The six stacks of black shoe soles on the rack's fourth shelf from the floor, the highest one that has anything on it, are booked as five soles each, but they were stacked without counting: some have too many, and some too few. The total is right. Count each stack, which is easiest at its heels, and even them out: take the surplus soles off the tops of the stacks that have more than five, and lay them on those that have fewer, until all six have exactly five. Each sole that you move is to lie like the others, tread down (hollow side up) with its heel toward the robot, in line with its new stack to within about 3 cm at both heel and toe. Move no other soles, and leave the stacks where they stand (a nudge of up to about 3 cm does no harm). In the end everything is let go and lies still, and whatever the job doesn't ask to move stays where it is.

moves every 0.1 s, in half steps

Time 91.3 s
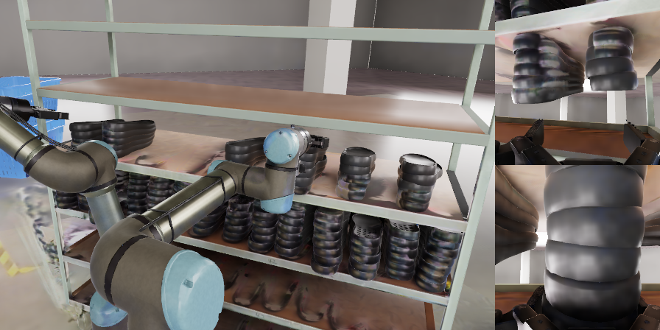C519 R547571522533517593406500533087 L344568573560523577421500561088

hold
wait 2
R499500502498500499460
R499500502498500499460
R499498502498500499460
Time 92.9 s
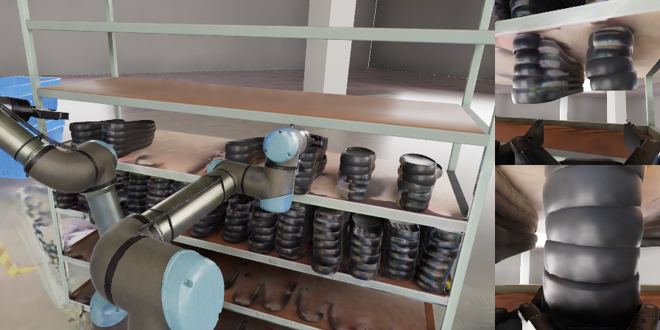C519 R546570523533518593406500533082 L344568573560523577421500561088

R500492500509500497490
R501486498519498493490
R501484496523498492490
R499482489528500492490
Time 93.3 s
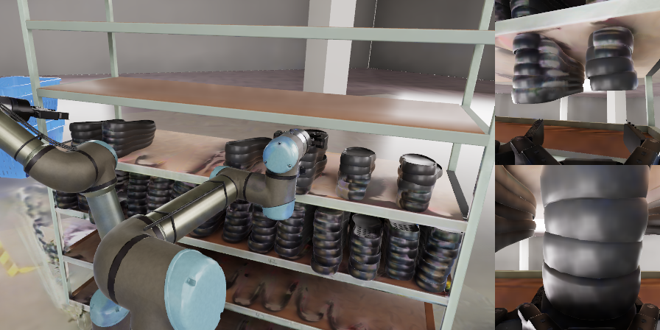C519 R546567522533505594405500533082 L344568573560523577421500561088

R494480486528502492490
R480482482525502493490
R465484483521502492490
R439490486514504496490
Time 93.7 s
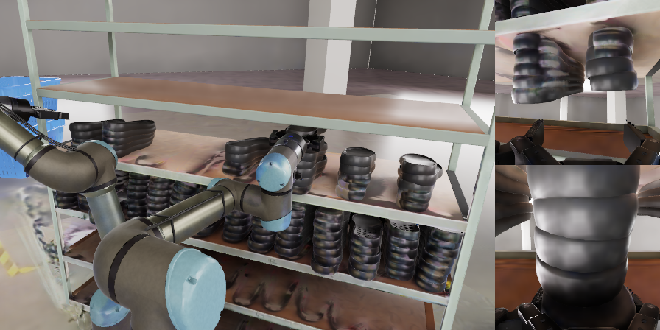C519 R542564519534489593406500534082 L344568573560523577421500561088

R422488489507506496490
R400494512502506499490
R395498531502506499490
R390502561502506501490
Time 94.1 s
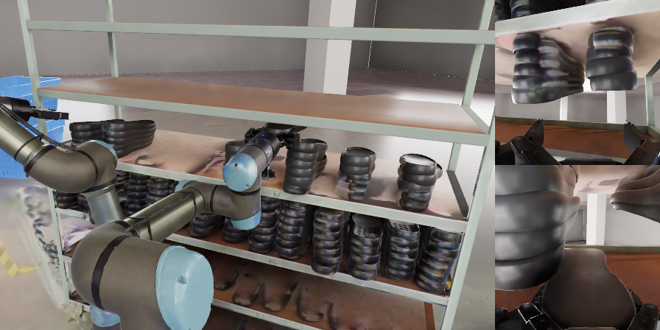C519 R525563522537487592407500538082 L344568573560523577421500561088

R394502575502508499490
R398500584500508500490
R402502583498508499490
R416512577495506503490
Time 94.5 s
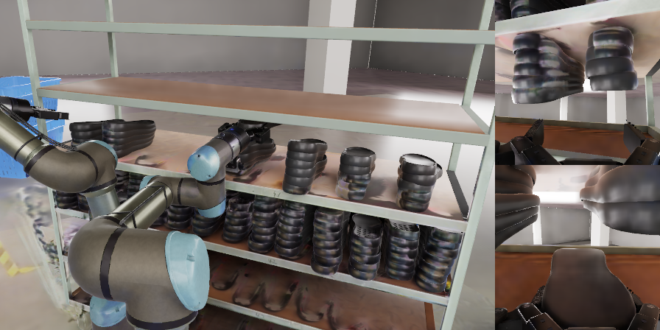C519 R507564537542487590409500542082 L344568573560523577421500561088

R426522574493506504490
R450536562488504505490
R465542554486502506490
R489550538486502506490
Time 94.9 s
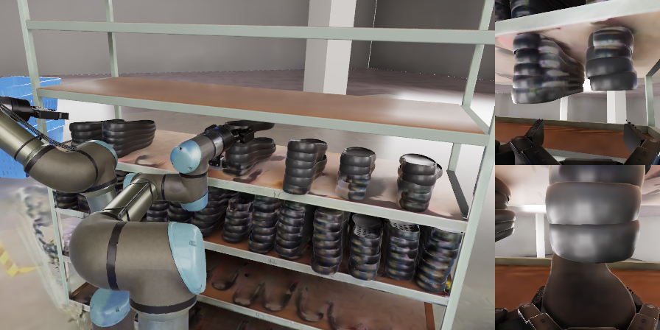C519 R498570548544495590410500544082 L344568573560523577421500561088

R497550530487502509490
R505548518488500507490
R504546514488500507490
R503534505491500503490
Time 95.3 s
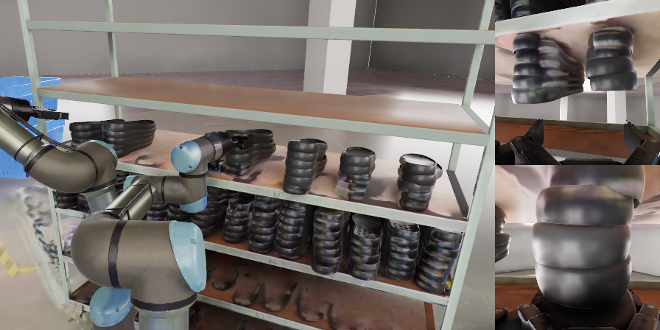C519 R498578551545503589410500545082 L344568573560523577421500561088

R502524501493500504490
R501512498
R501504498
hold
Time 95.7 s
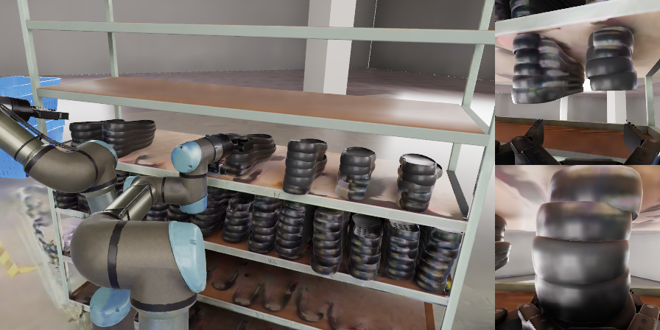C519 R498580551544506590410500544082 L344568573560523577421500561088

hold
hold
R501500498500500500514 L502502499500502500500
R500500500500500500506 L505502497498504501500
R494496486500500500506 L512504495494506505500
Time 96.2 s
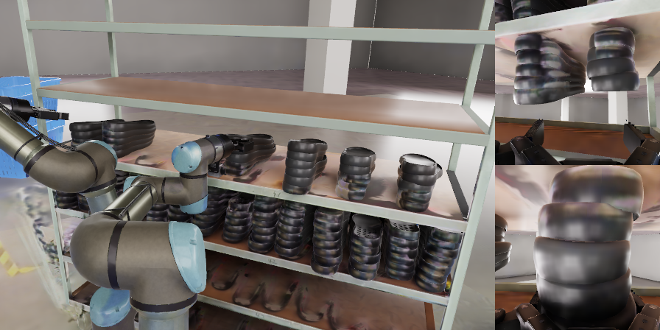C519 R498580551544506589410500544086 L344568573561524576422500563088

R487492473 L518504495492506506500
R474488448 L528504492491508510500
R464484437 L537502488488510511500
R465484427 L547502481485510514500
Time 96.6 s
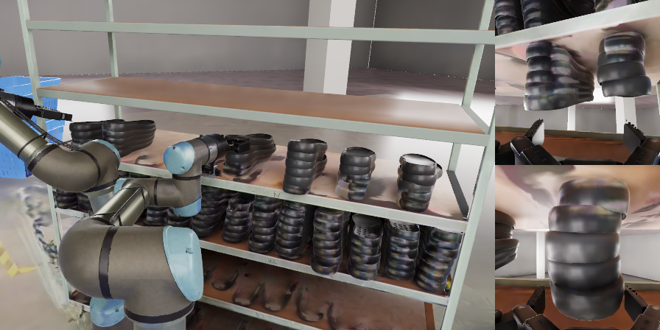C519 R494578541544506589410500544087 L349569571563532571425500566088

R473484429 L557502477485510514500
R495488432 L573502472483510516500
R510490432498496499500 L581504468482512518500
R541496431 L597504460479510521500
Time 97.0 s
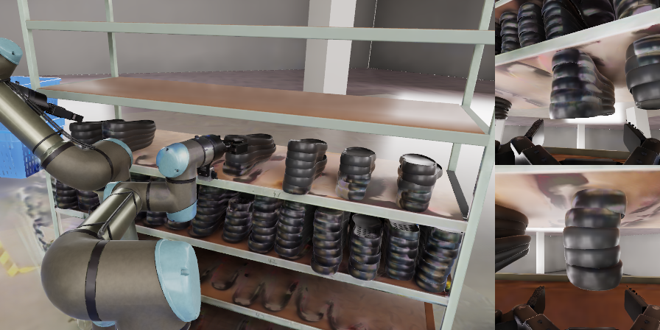C519 R494575529543506590410500543087 L362570566563546562430500571088

R561498428 L607504457479508523500
R591502425 L623504453477504522500
R603502420498498501500 L629506451474504524500
R622506413 L639508447472502523500
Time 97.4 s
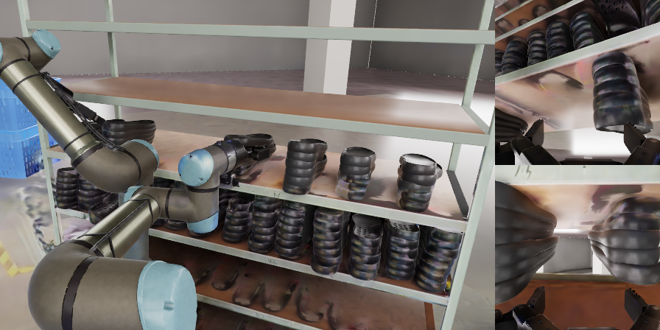C519 R510575515542507590409500542087 L383571557557564552432501573088

R629506409 L646512445472500523500
R638508408 L652516445475494522500
R638506408498498501500 L655518444475492522500
R638506410 L656518444476492518500
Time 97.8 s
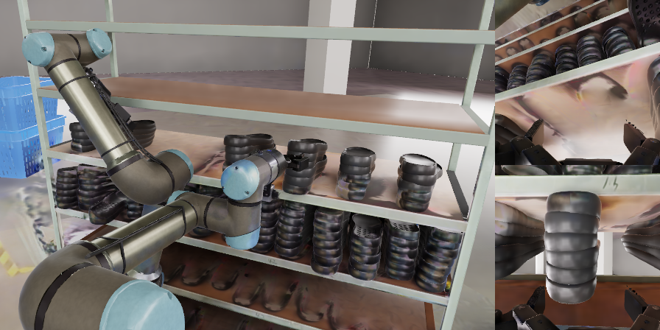C519 R535576498542509591409500542087 L410573547546579542429504571088

R638506410496498501500 L656518444478492517500
R638506410496498501500 L656516444484492512500
R638506408 L655512442489494509500
R638506408498496501500 L652506439494500505500
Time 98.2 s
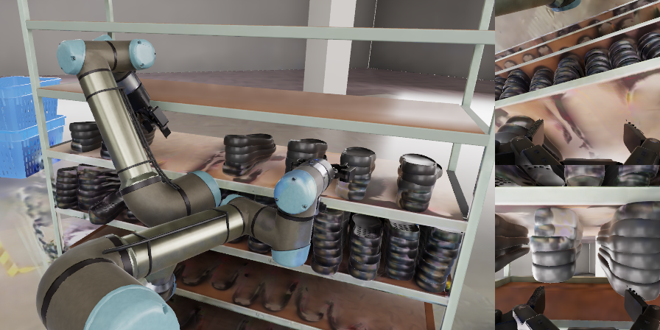C519 R559577481540511591409500541087 L438576537538585535426505567088

R638506408498496501500 L648502438501504502500
R638506408 L639496439507510498500
R639506406496498501500 L632492441512512495500
R639508406 L621488444515514492500
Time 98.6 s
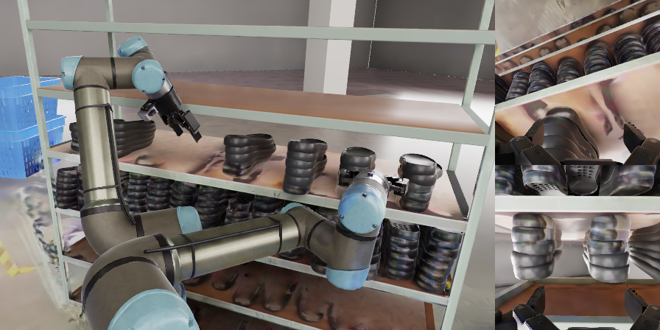C519 R584578463539512591408500539087 L463575527541583537430503572088

R636508407498496501500 L617486445518512489500
R628510413 L608484453519508487500
R621508415 L607482457519504485500
R605508427 L603482464518498482500
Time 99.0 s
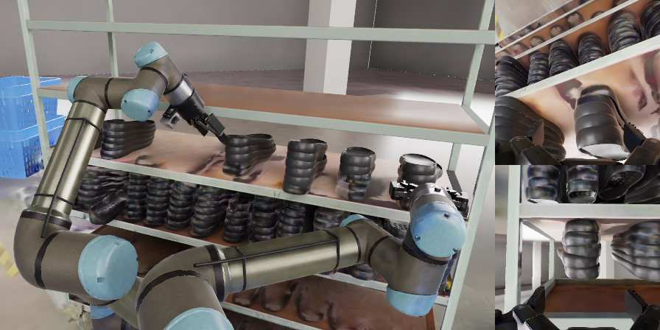C519 R607579447537513592407500538087 L483572519549575544434499575088

R592508436 L604484466518496480500
R570508454498498499500 L605486469519490479500
R556506465 L608488466521486479500
R535504481 L611492464521480479500
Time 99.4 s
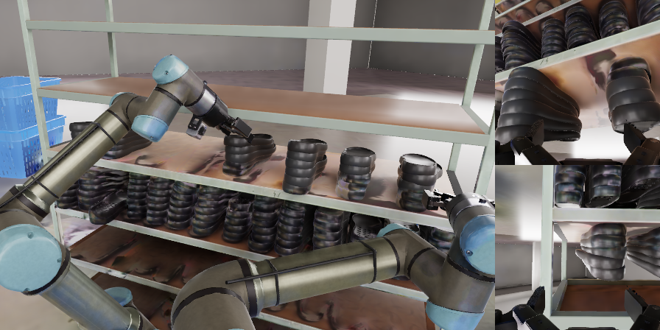C519 R620579439537514592407500537087 L502569513555561557428499570088

R525502487499498502500 L611494462520476481500
R512502495 L608498461520472481500
R507502498 L604498460522470482500
R501504502 L596502460524470482500
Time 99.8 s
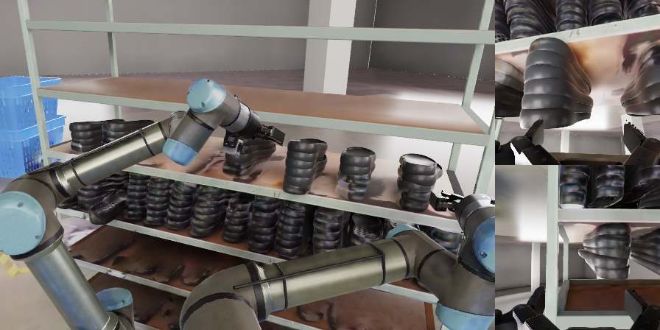C519 R622579437536514592407500536087 L521569506550546574417500556088

R501504502 L589502462524470484500
R501504502 L572502467520470487500
L564500473520472489500
L547500481517478493500
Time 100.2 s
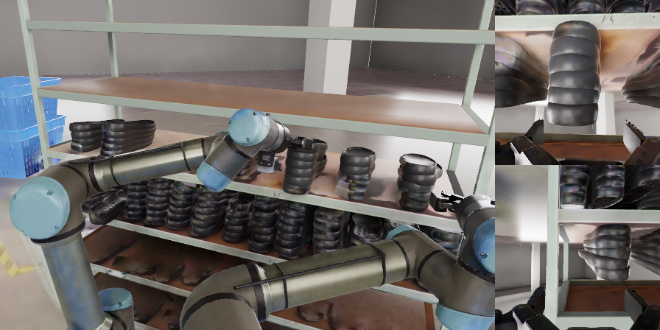C519 R622579438536514592407500536087 L535569501538532587408500540088

L538502484514482494500
L519500491507490496500
L510500495
hold
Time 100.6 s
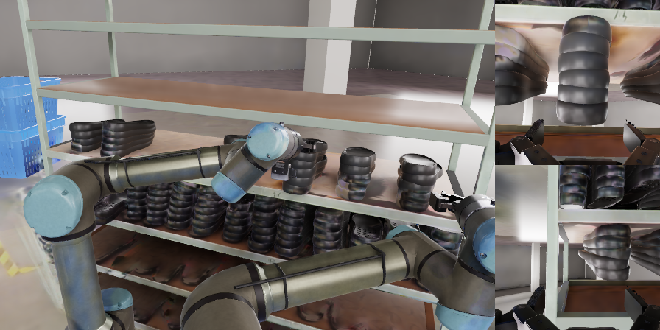C519 R622579438536514592407500536087 L538569499533527591406500534088

hold
hold
L503502509
L505506518
L511512541
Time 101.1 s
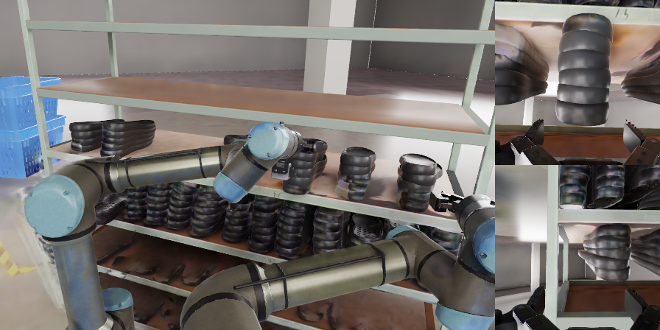C519 R622579438536514592407500536087 L539570501533527590406500534088

L518518553499502502500
L523520570
L524522572
L525522570
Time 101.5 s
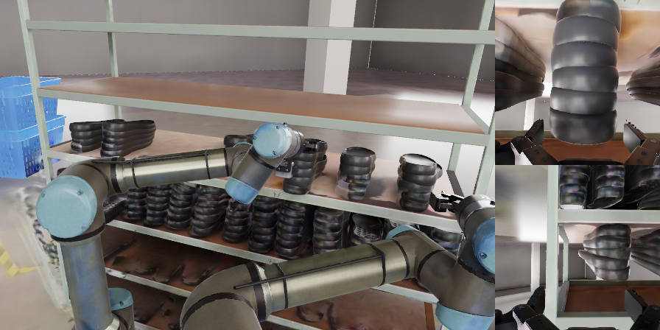C519 R622579438536514592407500536087 L543573513534527590406500535088

L525522564
L519516547
L512512537
L505508518
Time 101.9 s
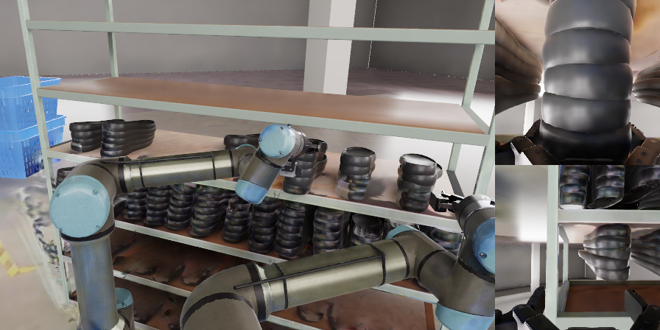C519 R622579438536514592407500536087 L546575521534527590406500535088

L503506509
hold
hold
hold
hold
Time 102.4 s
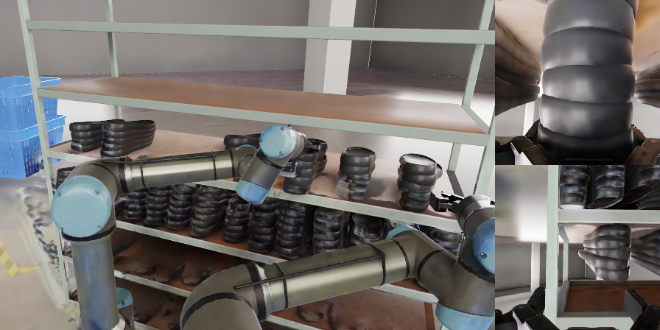C519 R622579438536514592407500536087 L546576522534527590406500535088

L500500500500500500460
L500500500500500500460
L500500500500500500460
L500500500500500500460
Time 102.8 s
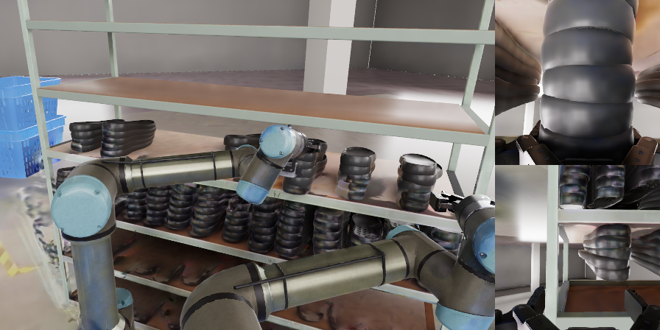C519 R622579438536514592407500536087 L546576522534527590406500535082

L500500500500500500460
L500500500500500500460
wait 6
L500496500
L500490500502500499490
L499480502507500498490
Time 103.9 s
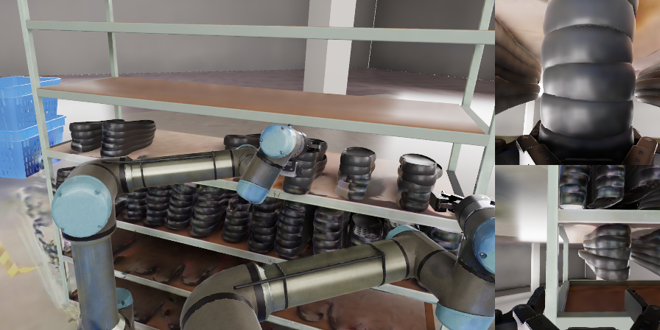C519 R622579438536514592407500536087 L546575522534526590406500535082

L498472501509500497490
L500470500509500497490
L501470498507500496490
L501476498507500496490
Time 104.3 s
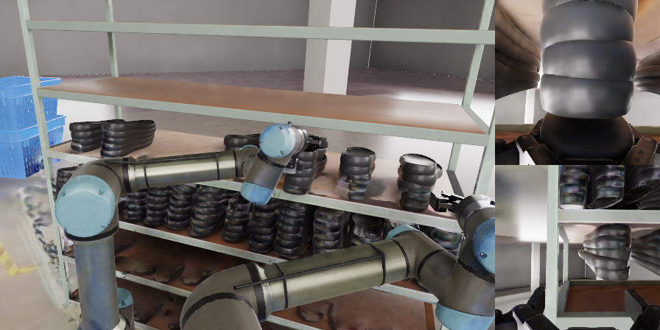C519 R622579438536514592407500536087 L546570522534521592406500535082

L498480499505500497490
L498488499
L500494500
hold
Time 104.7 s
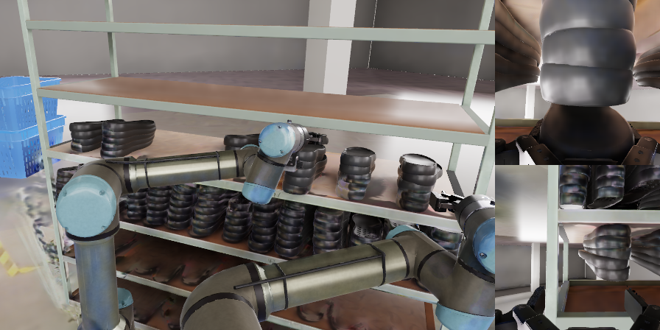C519 R622579438536514592407500536087 L546568522535519592406500535082

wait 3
L500498500504500499490
L500496500507500498490
L496496501509500497490
L491494502510500495490
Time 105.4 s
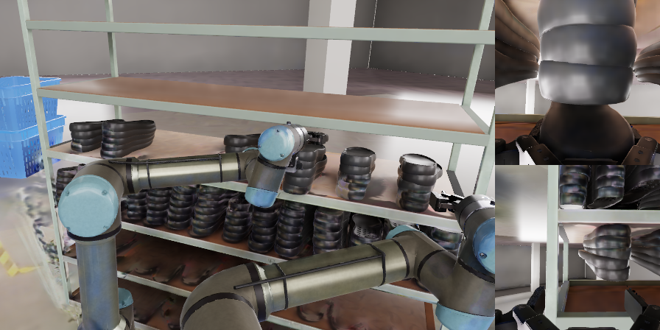C519 R622579438536514592407500536087 L546567522535514593406500535082

L480496511509500497490
L471498519509502497490
L448498535509504498490
L431494544509504497490
